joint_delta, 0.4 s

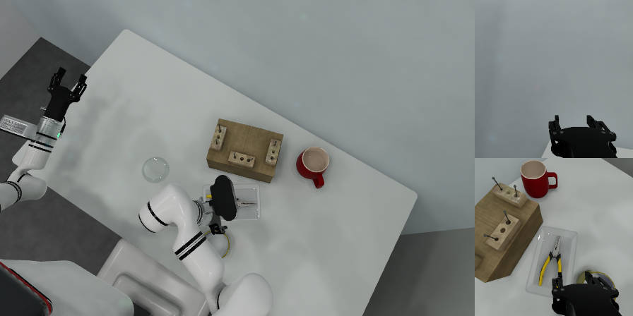R joints 51 113 -127 -87 31 104 114, 319 -142 92, 18 -21 -96, -73 -68 1, 52. L joints -16 -119 32 8 -142 -75 161, 453 421 176, 98 16 14, 16 -99 5, 62. Camera 258 -222 986, 25 13 -96, 49 -87 1

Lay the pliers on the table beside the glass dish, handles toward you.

R567503530627516462520501
